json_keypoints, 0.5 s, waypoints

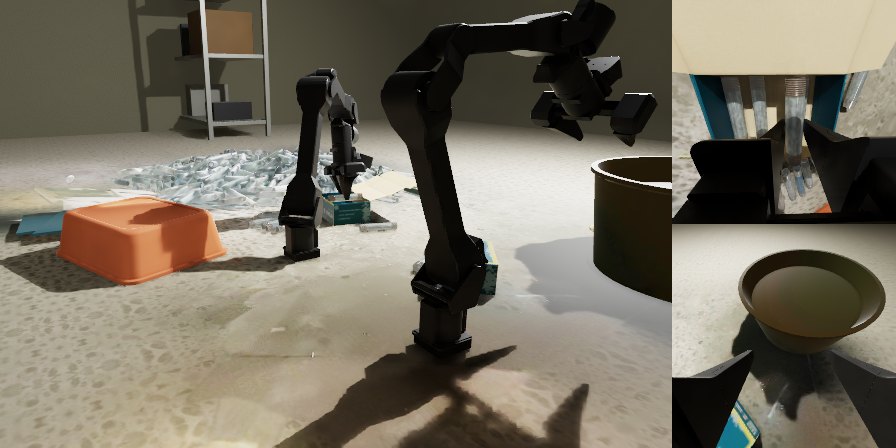R 351 -222 289, 76 1 -65, 2 -100 0, 86. L 249 445 68, -4 -20 -98, -20 -96 20, 17. Camera -483 -732 389, 49 82 -28, 86 -51 0
{"right": {"points": [259.9, -223.5, 366.9, 350.1, -168.8, 288.9, 352.0, -274.8, 288.8]}, "left": {"points": [254.6, 468.9, 186.0, 245.8, 427.4, 72.2, 253.2, 463.3, 64.6]}}

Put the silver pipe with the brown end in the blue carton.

{"right": {"points": [259.8, -223.5, 367.0, 350.0, -168.8, 289.1, 352.0, -274.7, 289.0]}, "left": {"points": [255.0, 467.9, 138.1, 246.9, 430.5, 23.3, 253.5, 460.3, 17.4]}}
